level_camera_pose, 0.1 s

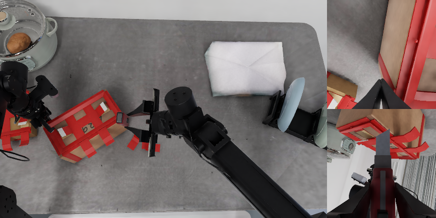R -59 631 176, -84 51 16, -6 20 -98, 28. L -322 748 209, 12 99 -4, 71 -12 -70, 0. Camera 880, 5 95 32, 100 -5 0
R485658294416551516494520402028 L419687302512599496571488430000

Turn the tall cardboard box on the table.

R485658294416551516494520402000 L420687294514599495570487430000
